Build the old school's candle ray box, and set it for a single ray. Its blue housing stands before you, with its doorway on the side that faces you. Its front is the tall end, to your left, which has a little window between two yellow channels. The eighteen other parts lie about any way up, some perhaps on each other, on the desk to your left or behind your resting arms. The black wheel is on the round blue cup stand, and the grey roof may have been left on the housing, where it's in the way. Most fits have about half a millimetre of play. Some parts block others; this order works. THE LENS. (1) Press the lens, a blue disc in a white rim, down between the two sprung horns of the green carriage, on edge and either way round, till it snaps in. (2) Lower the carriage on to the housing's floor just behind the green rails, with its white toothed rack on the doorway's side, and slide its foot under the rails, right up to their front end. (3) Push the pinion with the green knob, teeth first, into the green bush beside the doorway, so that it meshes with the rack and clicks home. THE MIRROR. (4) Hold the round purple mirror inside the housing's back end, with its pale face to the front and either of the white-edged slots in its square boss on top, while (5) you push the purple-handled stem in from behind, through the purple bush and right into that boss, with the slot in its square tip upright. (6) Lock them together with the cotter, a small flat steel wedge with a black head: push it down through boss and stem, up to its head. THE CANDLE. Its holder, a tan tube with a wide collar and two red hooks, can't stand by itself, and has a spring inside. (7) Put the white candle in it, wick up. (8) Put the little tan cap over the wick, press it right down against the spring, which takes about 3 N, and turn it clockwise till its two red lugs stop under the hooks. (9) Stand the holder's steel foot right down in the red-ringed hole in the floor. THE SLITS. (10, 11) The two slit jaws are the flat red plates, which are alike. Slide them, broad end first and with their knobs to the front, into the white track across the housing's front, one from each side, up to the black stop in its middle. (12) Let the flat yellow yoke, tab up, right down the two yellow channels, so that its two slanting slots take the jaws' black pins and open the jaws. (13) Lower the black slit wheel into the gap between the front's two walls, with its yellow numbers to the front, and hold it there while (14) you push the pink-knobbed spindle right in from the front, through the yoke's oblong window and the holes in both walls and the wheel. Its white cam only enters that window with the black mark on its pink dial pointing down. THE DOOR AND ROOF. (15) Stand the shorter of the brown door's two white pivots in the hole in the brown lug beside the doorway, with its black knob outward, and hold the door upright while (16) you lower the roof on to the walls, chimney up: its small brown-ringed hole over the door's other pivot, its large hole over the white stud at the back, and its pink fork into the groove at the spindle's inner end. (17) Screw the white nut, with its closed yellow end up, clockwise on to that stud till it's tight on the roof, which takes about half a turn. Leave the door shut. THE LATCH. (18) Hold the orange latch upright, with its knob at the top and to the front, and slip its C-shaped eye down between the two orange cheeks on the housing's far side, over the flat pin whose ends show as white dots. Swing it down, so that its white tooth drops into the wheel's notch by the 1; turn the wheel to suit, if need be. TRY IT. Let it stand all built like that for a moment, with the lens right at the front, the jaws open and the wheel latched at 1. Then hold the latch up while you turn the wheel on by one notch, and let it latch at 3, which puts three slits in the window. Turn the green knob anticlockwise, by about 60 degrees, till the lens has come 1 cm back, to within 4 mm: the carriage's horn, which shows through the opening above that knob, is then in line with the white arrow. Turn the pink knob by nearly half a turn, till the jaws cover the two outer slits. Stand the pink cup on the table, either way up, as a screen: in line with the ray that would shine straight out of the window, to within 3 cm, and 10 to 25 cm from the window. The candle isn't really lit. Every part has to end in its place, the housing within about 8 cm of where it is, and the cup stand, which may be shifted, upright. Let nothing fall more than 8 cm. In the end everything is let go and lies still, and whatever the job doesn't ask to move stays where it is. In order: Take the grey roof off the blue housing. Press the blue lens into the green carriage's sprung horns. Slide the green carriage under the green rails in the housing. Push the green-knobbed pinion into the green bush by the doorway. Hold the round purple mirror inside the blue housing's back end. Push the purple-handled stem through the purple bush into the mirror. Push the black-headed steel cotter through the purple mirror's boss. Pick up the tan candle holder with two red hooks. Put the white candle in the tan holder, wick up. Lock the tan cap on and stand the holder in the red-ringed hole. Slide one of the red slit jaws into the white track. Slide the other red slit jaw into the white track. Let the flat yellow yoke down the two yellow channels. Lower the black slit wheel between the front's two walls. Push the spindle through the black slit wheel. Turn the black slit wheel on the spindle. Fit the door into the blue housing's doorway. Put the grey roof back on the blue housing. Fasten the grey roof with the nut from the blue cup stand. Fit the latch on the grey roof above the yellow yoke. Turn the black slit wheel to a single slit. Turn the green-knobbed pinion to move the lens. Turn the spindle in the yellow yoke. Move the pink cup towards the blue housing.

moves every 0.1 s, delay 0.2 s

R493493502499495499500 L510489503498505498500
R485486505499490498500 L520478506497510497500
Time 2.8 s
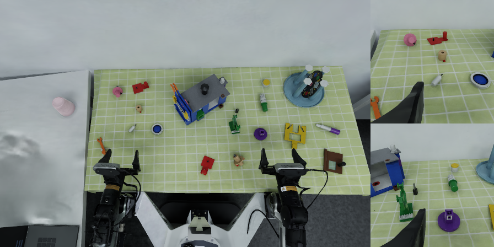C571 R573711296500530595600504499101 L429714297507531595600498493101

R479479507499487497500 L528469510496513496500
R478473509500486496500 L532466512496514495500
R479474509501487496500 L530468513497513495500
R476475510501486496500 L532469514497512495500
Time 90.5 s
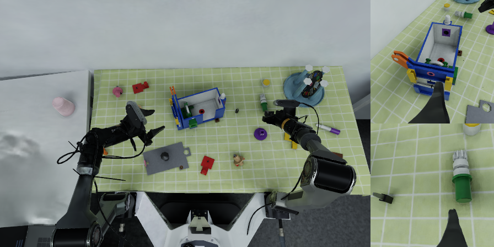C571 R579736343484576563598518504043 L466690319570555546552505415064

hold
R499504503500500499500
R498508507
R497511509501499498500
R496511511502499498500
R497510513502499497500
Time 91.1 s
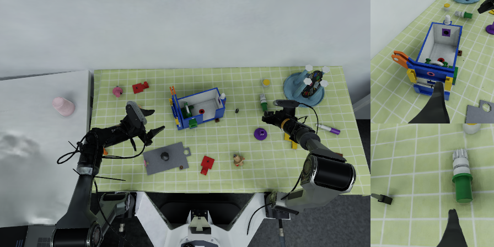C571 R579738343484576563598519503043 L466690319570555546552505415064

R496509514502499497500
R496509515502499498500
R496507516502499498500
R497505514502499498500
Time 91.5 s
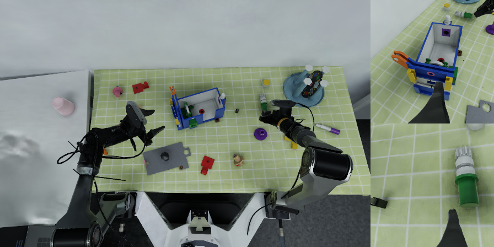C571 R578743346484576564598517503043 L466690319570555546552505415064

R497503512503499498500
R497503511
R496503512
R496501511
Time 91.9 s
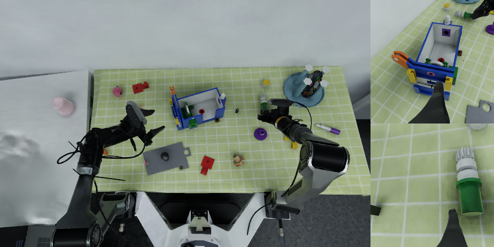C571 R578746348486576564599516503043 L466690319570555546552505415064

R496501511
R496501511
R496500510
R497498508
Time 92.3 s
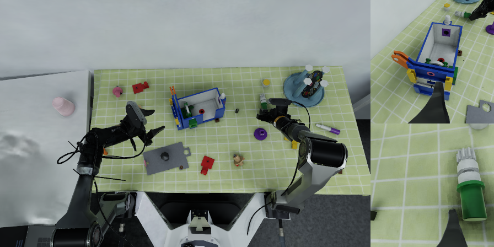C571 R577748350486575564599516503043 L466690319570555546552505415064

R497497507
R497496506
R497496506
R497496506
R497497505
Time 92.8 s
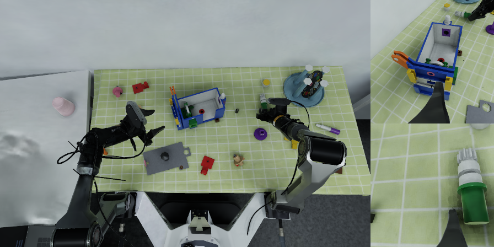C571 R577748351486575564599516503043 L466690319570555546552505415064

R498499503
hold
hold
hold
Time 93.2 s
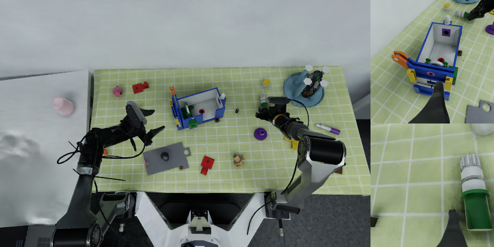C571 R576747352486574565599515504043 L466690319570555546552505415064

hold
R500498500
R500497499
R500498499
R500498499
R500498499499500500467
R500498499499500500467
R501498499500500500481
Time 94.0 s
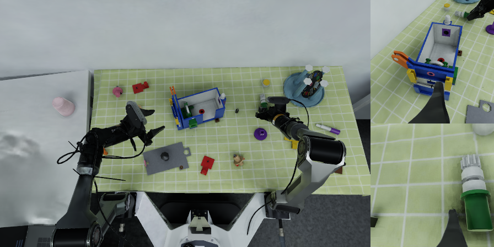C571 R576747352486574565599515504036 L466690319570555546552505415064

R502498499500500500489
R502498499500500499489
R501499499500500500489
hold
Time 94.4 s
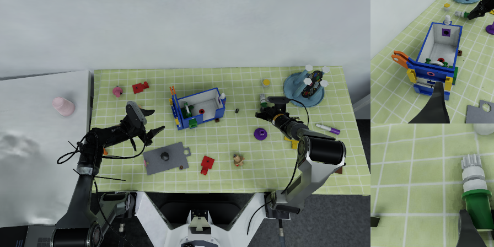C571 R576747352485575565599516505022 L466690319570555546552505415064

hold
hold
hold
R501495500
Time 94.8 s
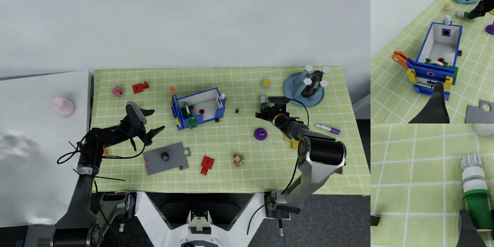C571 R576747352485575565599515505022 L466690319570555546552505415064

R501489500
R501486500
R502485501
R500483502
R498480503501500500490
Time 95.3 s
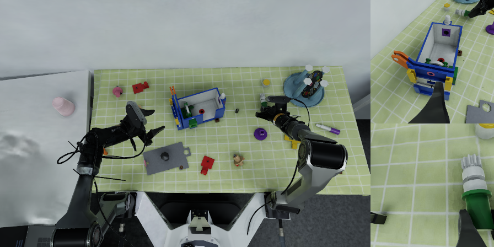C571 R575744351484575565599516505022 L466690319570555546552505415064

R486469504504498502490
R475458506506495503490
R463453506509493505490
R457452505510492506490
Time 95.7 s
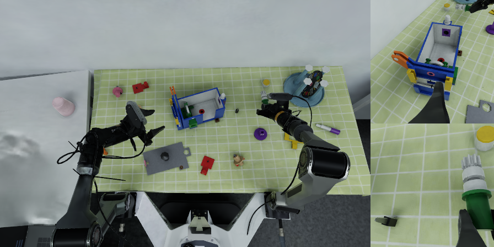C571 R574736352483573566598517506022 L466690319570555546552505415064

R453454502512491508490
R450454501513490509490
R448455498513489510490
R447456495513490510490
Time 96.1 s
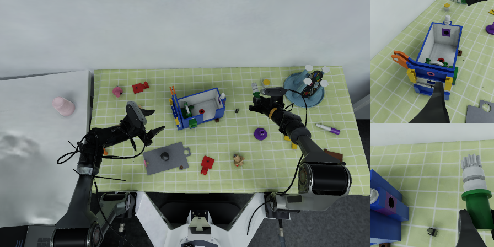C571 R560721353472564572596522517022 L466690319570555546552505415064

R447458490512490511490
R447459487512489512490
R452467484509490512490
R457475482507491512490
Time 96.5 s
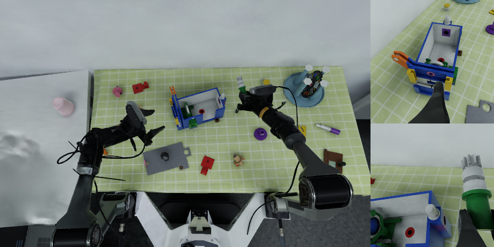C571 R543707352458549576590529531022 L466690319570555546552505415064

R462480481505492511490
R463483479504493511490
R463484478504493511490
R464485477503493511490
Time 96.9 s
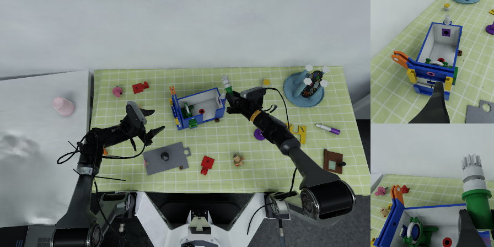C571 R529698347445537575583537542022 L466690319570555546552505415064

R465489475501493512490
R465492472500493512490
R466494472500493512490
R468501471498495511490
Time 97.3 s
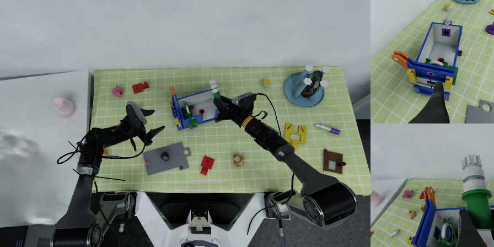C571 R517694339436528571574546549022 L466690319570555546552505415064

R470507471496496510490
R473512472494497509490
R477521475493498506490
R480529477491499503490
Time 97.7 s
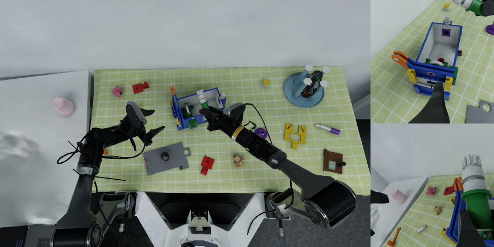C571 R506694329428522566565556552022 L466690319570555546552505415064

R483534478491500501490
R488537479491501499490
R492540481491502497490
R494540482492502496490
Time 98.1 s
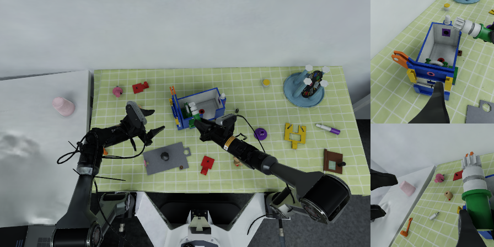C571 R499703321426525562561564546022 L466690319570555546552505415064

R498542483492503494490
R501542483493503492490
R503542484493503491490
R506543484494503490490
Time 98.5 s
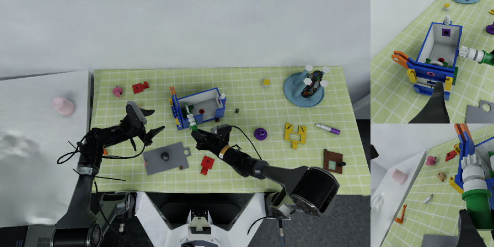C571 R497716315429535561565566538022 L466690319570555546552505415064

R508544485495503488490
R509542486496503488490
R510539491496502488490
R510535495497502489490
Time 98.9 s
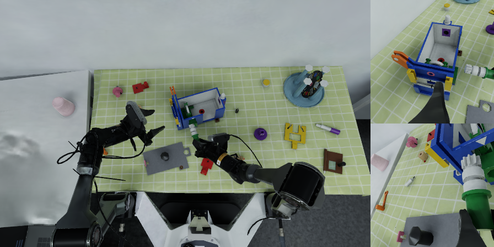C571 R498729309435548559573561530022 L466690319570555546552505415064

R509530497498502490490
R507523498499501492490
R505515504500501494490
R502510508500500496490
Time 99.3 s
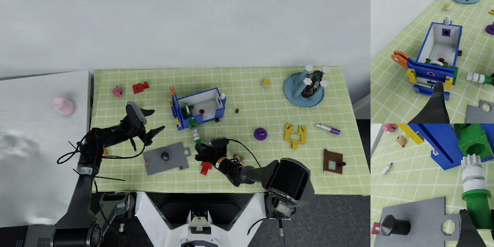C571 R501739307442557559580555526022 L466690319570555546552505415064

R500508510500500496490
R499506511500500497490
R499506507
R498505507
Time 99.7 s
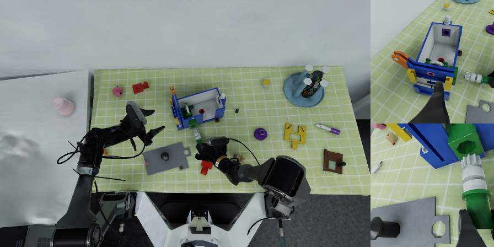C571 R502742309445559559582552524022 L466690319570555546552505415064

R497504507
R497503509
R498503507
R499503505
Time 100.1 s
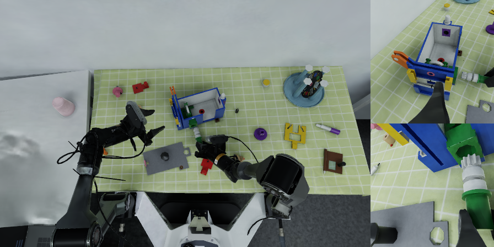C571 R501742311445560559582552524022 L466690319570555546552505415064

R499504502
R499504502
R499504502
R500503501
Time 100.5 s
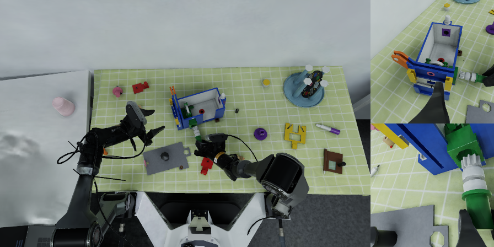C571 R501742312445560559582552524022 L466690319570555546552505415064

R500502501
hold
hold
hold
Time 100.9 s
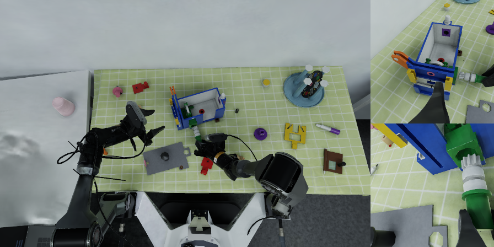C571 R501743313446560558583551524022 L466690319570555546552505415064

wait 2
R498500501
R497500502
R496499502500500501490
R496499502
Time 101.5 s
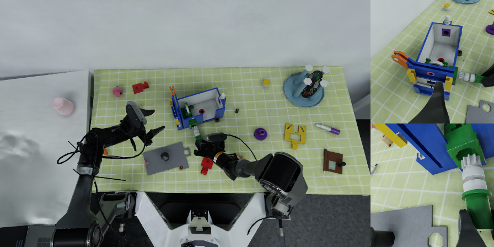C571 R500743313446560558583551525022 L466690319570555546552505415064

R497498503
R498498504500501502490
R498498504
R499497503
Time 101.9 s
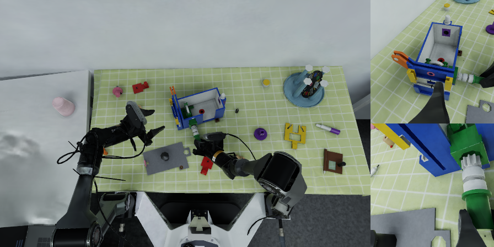C571 R499743314445560559582551525022 L466690319570555546552505415064

R498497504
R498498505
R498498504
R499498503
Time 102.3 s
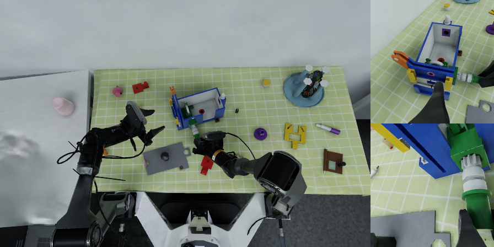C571 R499743315445560559582551525022 L466690319570555546552505415064

R499498501
R499498501
R499498501
R499498501
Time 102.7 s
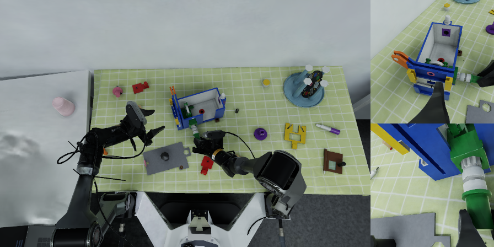C571 R499743315445560559582551525022 L466690319570555546552505415064

R499498501
R499498501
hold
hold
hold
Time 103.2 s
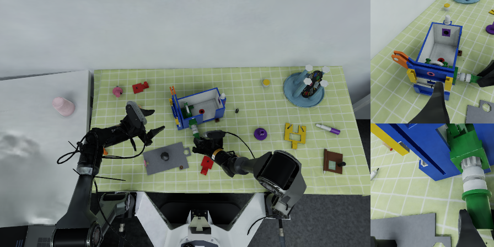C571 R499743316445560559582552524022 L466690319570555546552505415064

hold
R499499504
R498499507
R497499510
R496499510
R496500510
R496499511
R496499510502499500490
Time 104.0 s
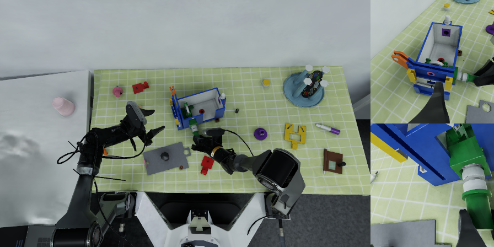C571 R498743318445560559582552524022 L466690319570555546552505415064

R497499509
R497499507
R498500507
R497499508
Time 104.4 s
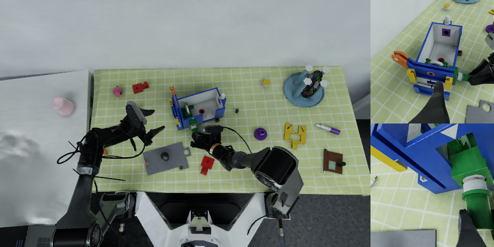C571 R497743321445559559582552524022 L466690319570555546552505415064

R497499507
R498500504
hold
hold
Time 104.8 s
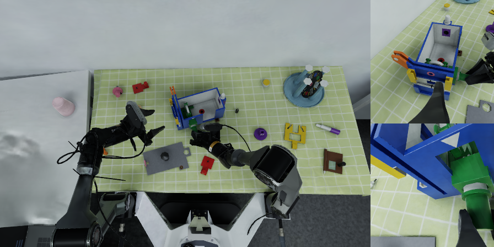C571 R496743324445559559582552525022 L466690319570555546552505415064

hold
R499500502
R498500504
R498500505
R498500505
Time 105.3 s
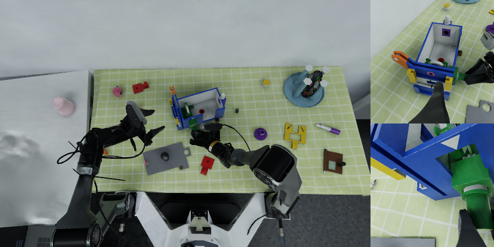C571 R496743324445559559582552525022 L466690319570555546552505415064

R499500503
R499500503
R499500502
hold
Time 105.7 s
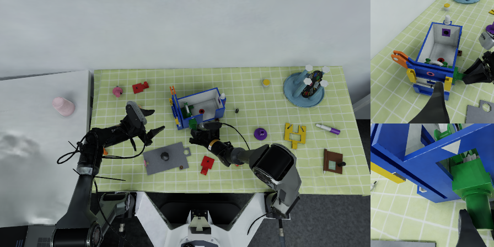C571 R496743325445559559582552525022 L466690319570555546552505415064

hold
hold
hold
hold
R499500500
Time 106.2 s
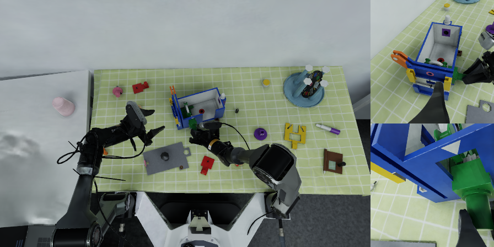C571 R496743325445559559582552525022 L466690319570555546552505415064

R500500499500500500514
R500500499500500500514
R500500499500500500509
R503503497
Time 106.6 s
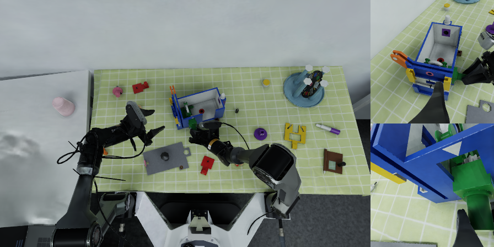C571 R495742326444558559582552525030 L466690319570555546552505415064

R504504496
R503504496
R505502494
R507500492
R510495490
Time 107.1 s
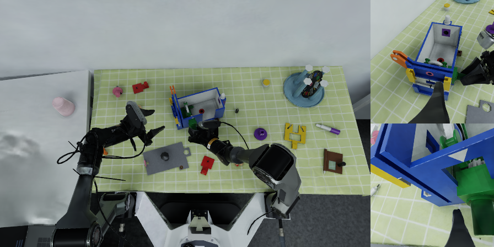C571 R495742326444558560581552526034 L466690319570555546552505415064

R510490488
R513486485
R515485482
R511490485
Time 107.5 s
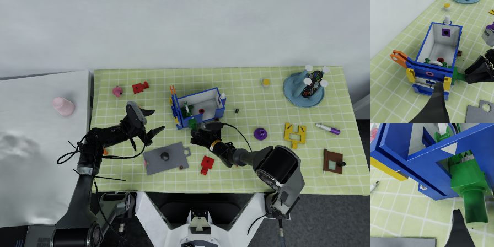C571 R498740324445558560582552525034 L466690319570555546552505415064

R506495490
R502499493
R501500495
R501501495
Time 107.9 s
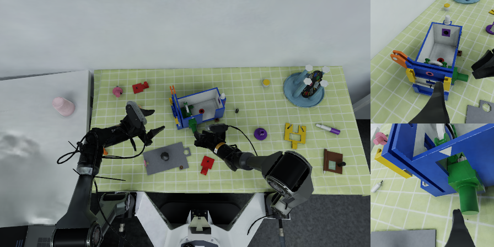C571 R501737321445557560581552525034 L466690319570555546552505415064

R501501495
R500501496
R500500498
hold
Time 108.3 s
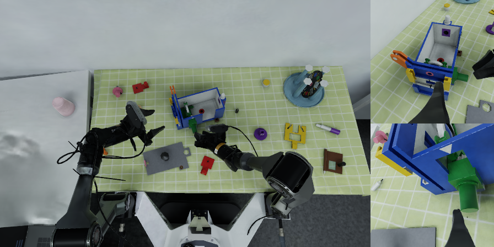C571 R501737320445558560582552525034 L466690319570555546552505415064

hold
hold
hold
R513501508500501494500
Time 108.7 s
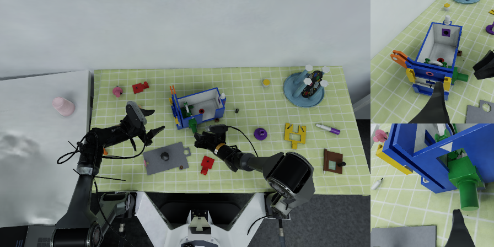C571 R501737320445558559582552525034 L466690319570555546552505415064

R526502516501502488500
R524502516501501489500
R528500517501501488500
R532498519501501487500
R535497520501500485500
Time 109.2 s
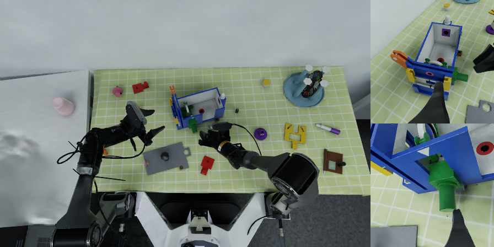C571 R508738322452564559587543524034 L466690319570555546552505415064

R538496519499499484500
R540495517498498484500
R541495515497497485500
R542493511496495486500
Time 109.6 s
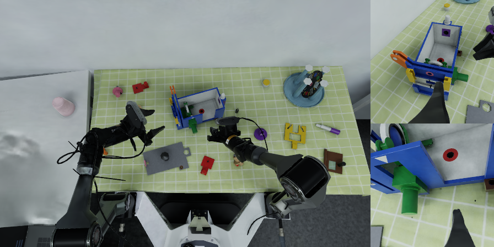C571 R520738327463573558593528524034 L466690319570555546552505415064

R543492508496494486500
R543491507495492486500
R543489504495490488500
R541487501494488490500
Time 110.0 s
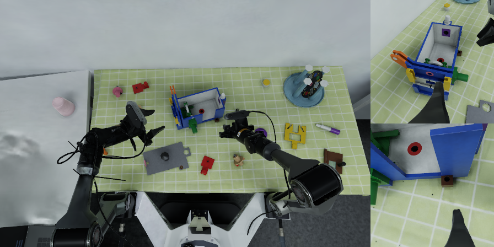C571 R535737329474581552595513528034 L466690319570555546552505415064

R538486499495488491500
R538484497495487492500
R539482495495486493500
R538482494496486493500
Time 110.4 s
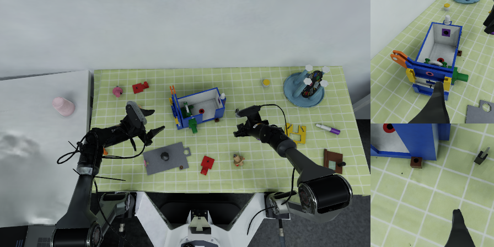C571 R548734328478588542592505538034 L466690319570555546552505415064

R538482494497486494505
R539482495497486495505
R541481495498485494500
R528486497499490496500
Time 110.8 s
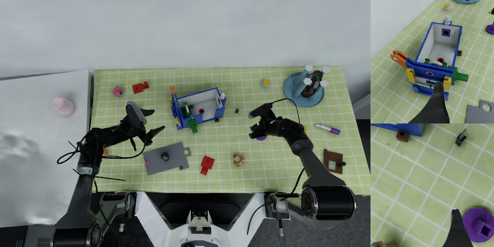C571 R561729325478592534585501552037 L466690319570555546552505415064

R529489499499492495500
R536492501498493493500
R544491502498493492500
R533495502498495494500
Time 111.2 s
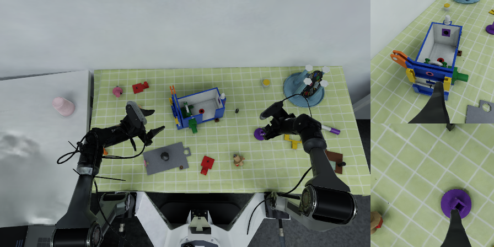C571 R571724323478593530579499562038 L466690319570555546552505415064

R533499502497496494500
R538501504496496493500
R546502506496496491500
R534501504497497493500
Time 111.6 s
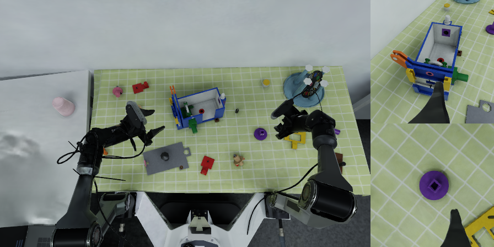C571 R583722324484595527575494566038 L466690319570555546552505415064

R535502503497497493500
R539503503496496492500
R546504504496495491500
R535503503497497493500
